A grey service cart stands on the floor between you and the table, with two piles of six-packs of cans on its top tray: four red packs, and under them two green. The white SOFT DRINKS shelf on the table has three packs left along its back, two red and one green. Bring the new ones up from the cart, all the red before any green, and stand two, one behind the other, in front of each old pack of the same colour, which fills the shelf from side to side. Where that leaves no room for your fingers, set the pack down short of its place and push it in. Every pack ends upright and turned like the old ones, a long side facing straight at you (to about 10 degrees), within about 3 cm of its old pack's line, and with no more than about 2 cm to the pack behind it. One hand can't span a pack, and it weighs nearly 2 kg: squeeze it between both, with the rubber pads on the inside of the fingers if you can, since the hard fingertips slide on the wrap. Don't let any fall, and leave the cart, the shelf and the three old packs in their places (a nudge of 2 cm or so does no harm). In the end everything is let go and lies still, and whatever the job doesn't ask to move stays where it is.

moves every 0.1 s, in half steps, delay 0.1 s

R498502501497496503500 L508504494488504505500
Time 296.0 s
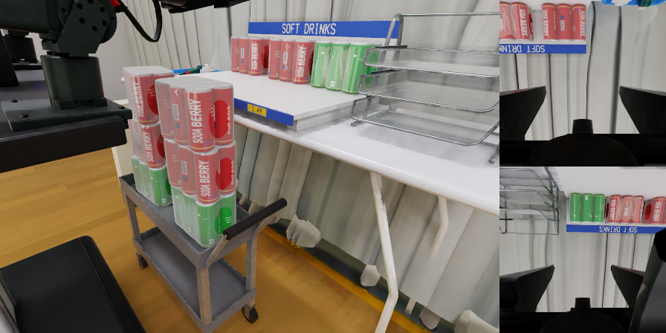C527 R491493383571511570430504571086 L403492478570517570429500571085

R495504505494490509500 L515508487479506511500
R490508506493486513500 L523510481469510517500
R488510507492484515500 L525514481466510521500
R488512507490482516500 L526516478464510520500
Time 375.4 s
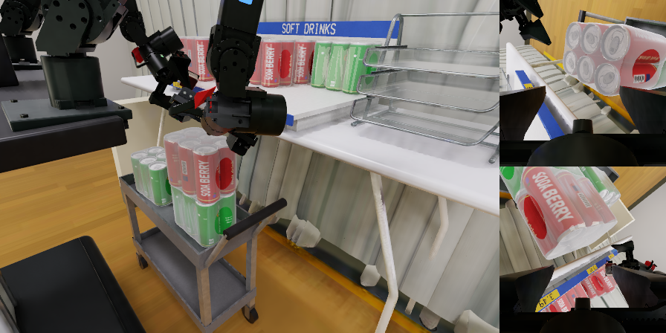C527 R479551387473542587414450498086 L454546425555558440446580526086

L483516475485504511500
L483514475485504511500
L481512477487504511500
L480510483489504510500
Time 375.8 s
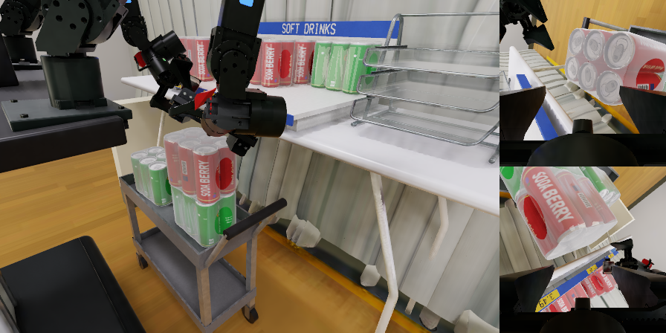C527 R479552387473541587414450498086 L455548423554555436445581522086

L479510487492504508500
L478510488494502509500
L478510490496502509500
L478510490495502511500
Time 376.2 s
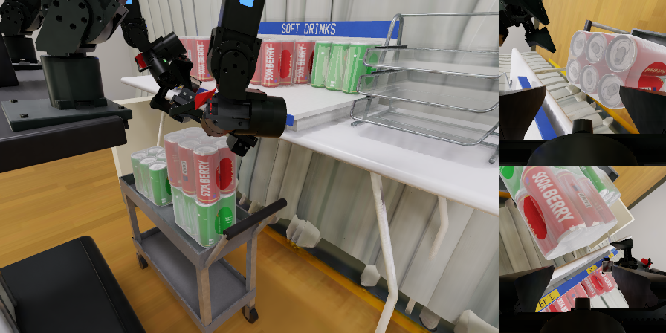C527 R479552387473541587414450498086 L456548422554553435446581521086

L476510490495502511500
L482508491496502507500
L489504495
L495502497
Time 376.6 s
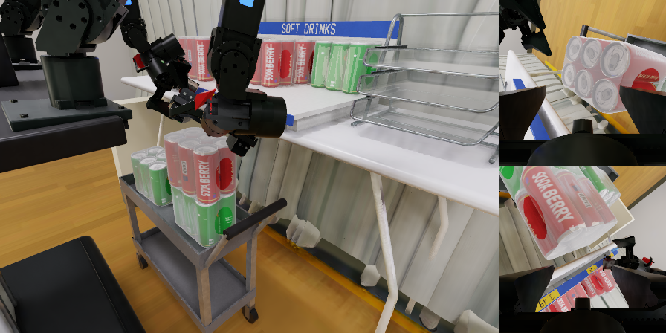C527 R479552387473541587414449498086 L453549421552554434443579520086

L496502499
hold
hold
hold
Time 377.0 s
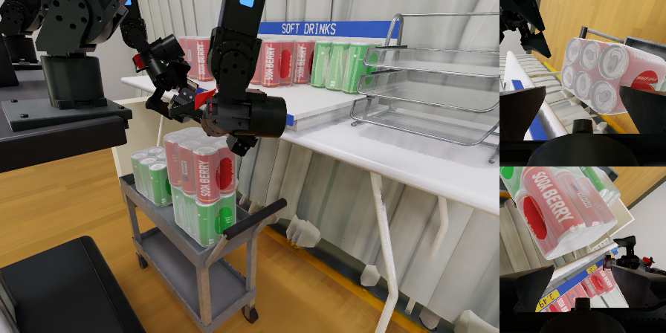C527 R479552387473541587414449498086 L453549420551554433442579520086

hold
R500516502502498499500 L502516499
R498532501 L502532499498500501500
R499546504 L504544499
R501552504 L506550499
R501542504 L506540499
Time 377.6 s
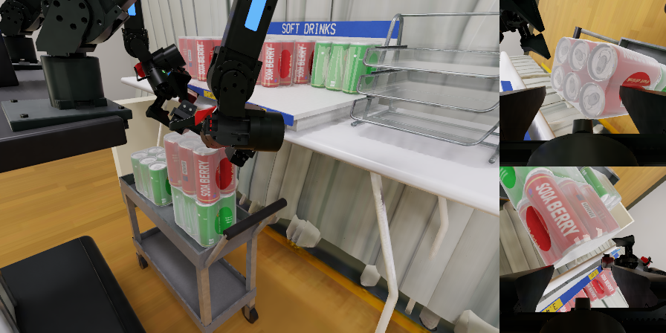C527 R478559387472540587414449496086 L452556420550554432441578519086

R501530504 L508526500500498500500
R499514506 L513510499
R494504509 L514504493498498501500
R489500510 L514500491495498503500
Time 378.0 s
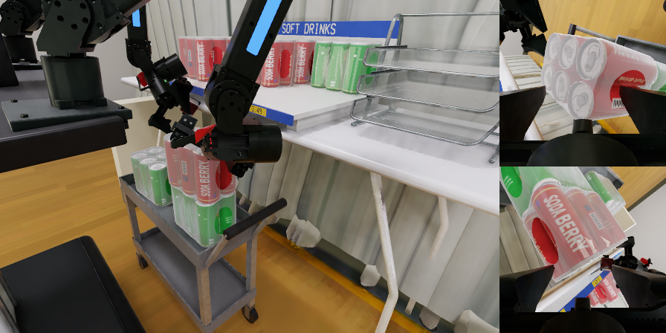C527 R477564388473541587414450496086 L453561419550554432441579519086

R489500510 L514500493
R486494509505498503500 L516490492494502499500
R480488507508498508500 L517480488491506494500
R473482508509496513500 L512476482489508493500
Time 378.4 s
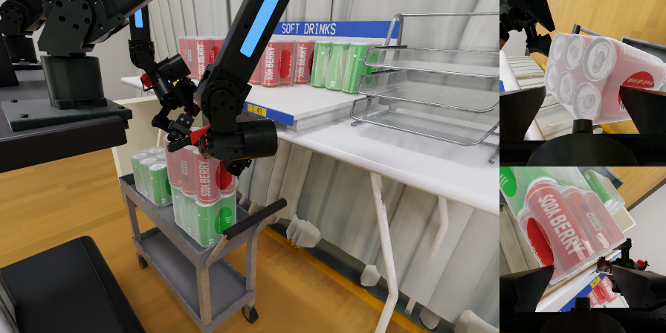C527 R476564389473540588413450496086 L456560418550552431441579517086

R469476509513496515500 L508474477487508493500
R471478509511486515500 L497476470484500496500
R472480512508476516500 L486478466480490499500
R470486511504466515500 L486478466480478499500
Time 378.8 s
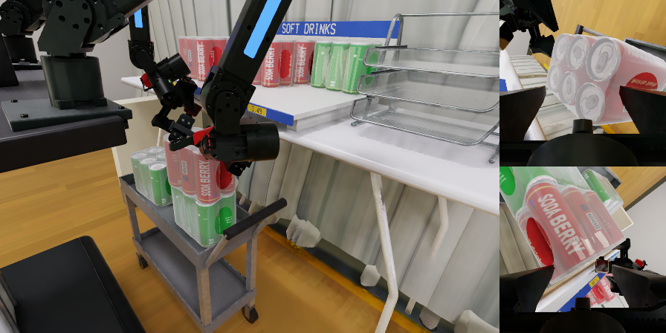C527 R476564389469539587414449492086 L456560418552551431440579513086

R469492507499460514500 L489480469482470500500
R467494500497466512500 L509480488486474499500
R465498493496474509500 L525482506486478497500
R466498494498484508500 L524490512478488505500
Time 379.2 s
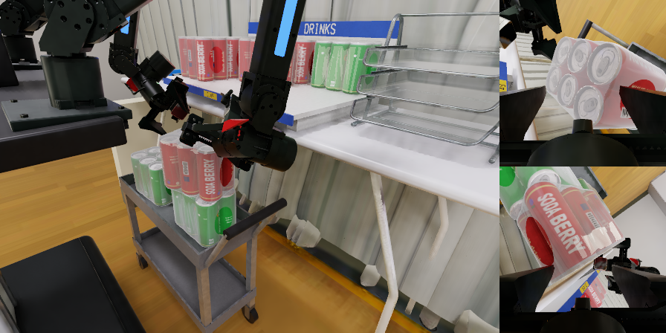C527 R478564391453538580417450475087 L452559415562548438436576495086

R470500495500490508500 L521496513471496509500
R472500495500494508500 L516502512468500515500
R476500496501494506500 L512504511468498515500
R478500497501494506500 L510508511467498517500
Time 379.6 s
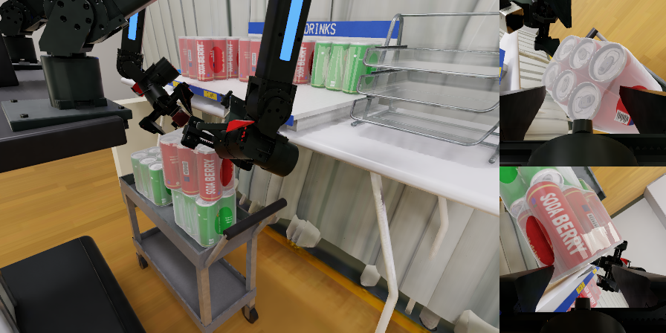C527 R478564391452536580417452471087 L453560417559541430428567479086

R481500495501494504500 L506510510467498519500
R484500496501496502500 L502512509468500521500
R486500497503496503500 L501514506466500523500
R483500496501496506500 L501512504473498518500
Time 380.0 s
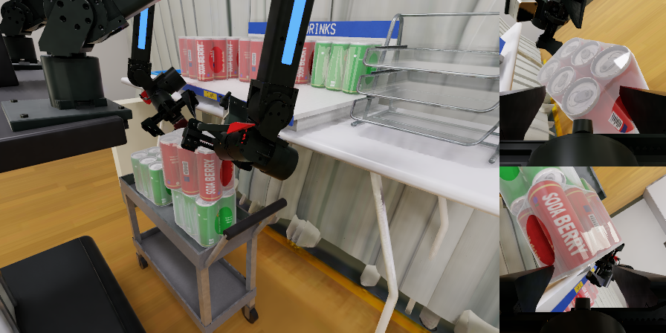C527 R478564391451535580417455469087 L454562419555531422422552466086

R479500495498494508500 L503506503480498514500
R466500494495492511500 L512496503491500502500
R457498492492490517500 L519490505501500496500
R450494492491490520500 L524482504502500490500
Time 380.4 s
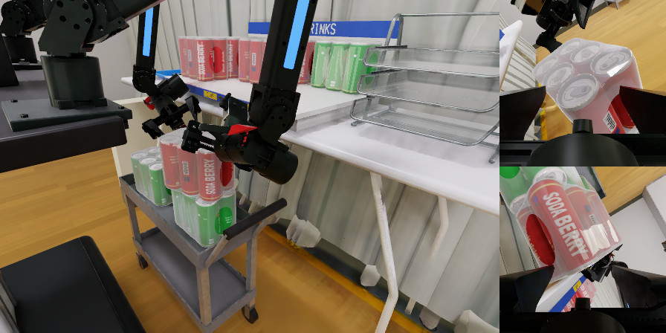C527 R478564391451533581417456467087 L454564419553527419419543461086

R444490493490490522500 L528474503504500484500
R442484494492492525500 L533464502503502480500
R439480497493492527500 L537454501501506478500
R438474501497494530500 L540444497498508473500
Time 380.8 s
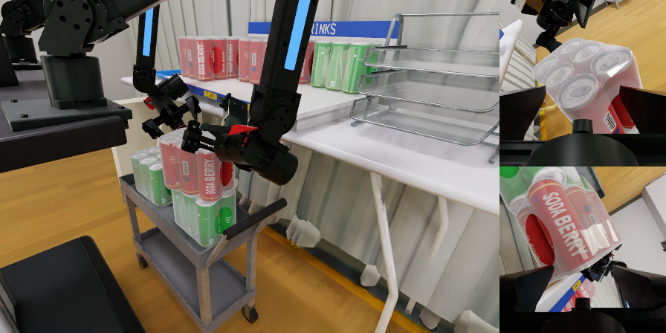C527 R478564391450533580417455467087 L454564419553527419419543461086

R436466503498494533500 L540434495495510470500
R435456505498494534500 L541420493495510468500
R435446505500494535500 L541408493496512464500
R435434505498494534500 L540398495496510464500
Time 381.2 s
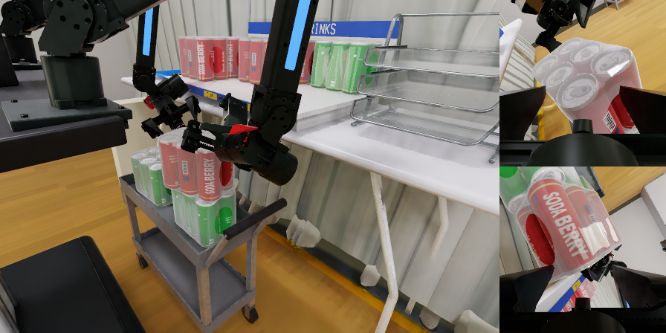C527 R478564391450532580417455466087 L454563419553527419418541460086

R435426505498494533500 L540394495498508465500
R433426504498494534500 L538396495498508465500
R433432504498494534500 L538400497500508465500
R433446504496494534500 L540414495500508465500
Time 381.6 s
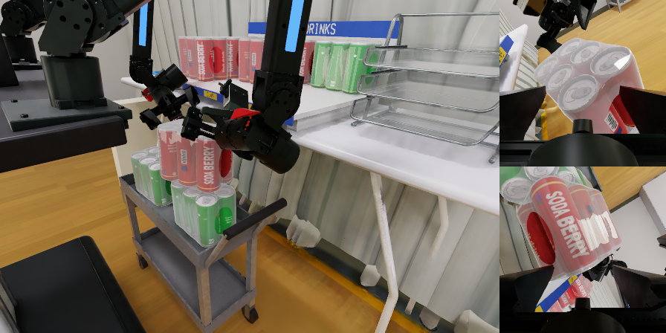C527 R478557391449532580417455465087 L454556419554526420419541459086

R433456504496494534500 L540426495500508465500
R434464502496494534500 L542434496502508466500
R434464502496494534500 L540434495502510466500
R434464502496494534500 L540434495502510466500
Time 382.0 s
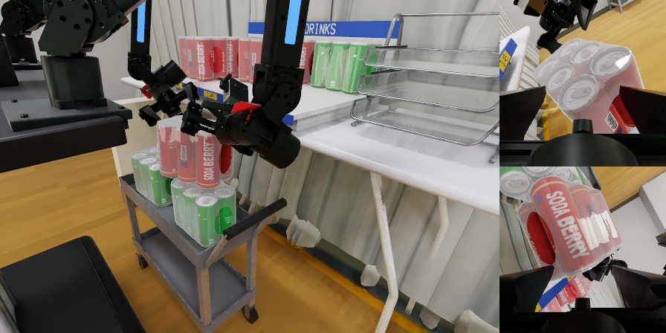C527 R478555391449532580417456465087 L454554419554526420419541458086

R434466502496494534500 L542434496502510466500
R434466502496494534500 L542434496502510466500
R434466502496494534500 L542436496502510466500
R434466502496494534500 L542436496502510466500
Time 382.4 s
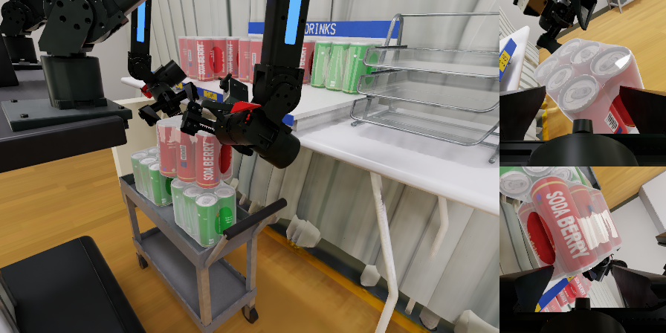C527 R478555391449532580418456465087 L453554419554526420419541458086

R434466502496494534500 L542434496502510466500
R434456502496494534500 L542426496502508466500
R436446503496494534500 L542416498503506464500
R433434504496492532500 L542404498503506464500
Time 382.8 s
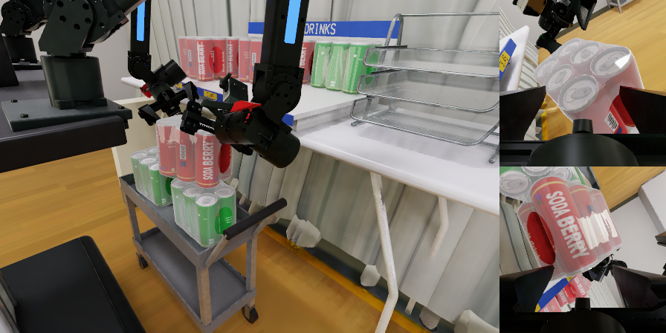C527 R478555391449532580418455465087 L453553419554526420419541458086

R433428504496492532500 L541398500505504464500
R433426504494490534500 L539394499504504466500
R431424504494490534500 L539394501504502466500
R430424501494490534500 L539394501504502466500
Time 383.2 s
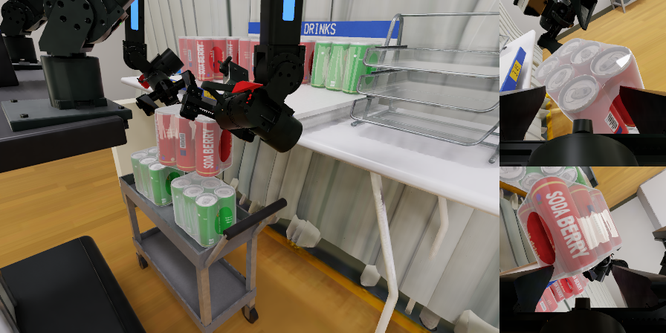C527 R478547392448532579418456464087 L453546419556526421420542457086

R430426501494490534500 L539394501504502466500
R432426502494490534500 L538394503506502466500
R431424504494490534500 L538392505508500467500
R431424504492490533500 L538392505508500467500
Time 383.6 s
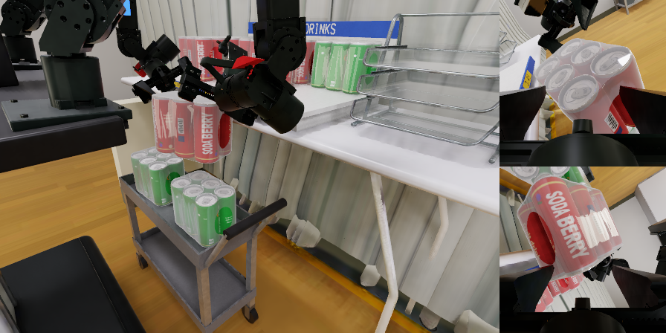C527 R478538393447532579418456463087 L452537420558526422421542455086

R431426504492488531500 L539394508506500466500
R433428504492488533500 L539394508506498468500
R433428504492488533500 L539394509508496469500
R435426505492488531500 L541392510508496467500
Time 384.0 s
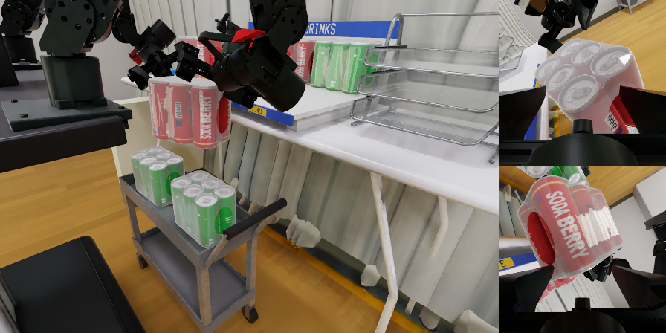C527 R477530393446532578419456462087 L451528420559526424422542454086

R439426506493488529500 L542392512509496465500
R440428508492486531500 L544392513508496467500
R442430509492486531500 L544392515510494467500
R442428509493486529500 L543392517510492467500
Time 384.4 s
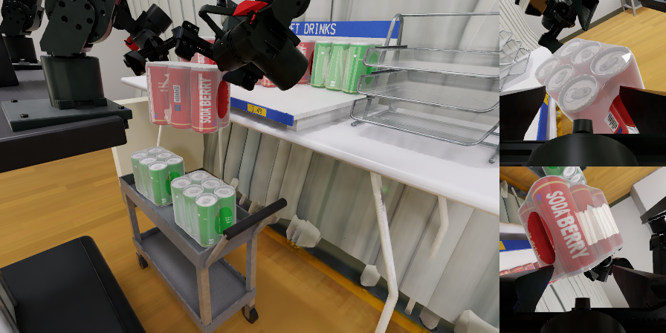C527 R477521395445532577419456460087 L451520420561526425423542452086

R442428509493486529500 L543390517510492467500
R446430510491484527500 L545392519510490467500
R446430510491484527500 L546392522510490467500
R450432512493486527500 L550396524512490466500
